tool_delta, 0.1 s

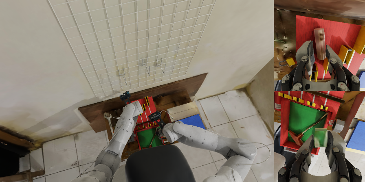R 134 1242 294, -21 94 27, 85 4 52, 24. L -25 1321 463, 1 93 38, 89 -18 42, 24. Camera 1481, -1 91 41, 100 1 0

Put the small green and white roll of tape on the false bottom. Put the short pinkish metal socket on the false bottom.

R474486504503501496477 L500500500500500500476
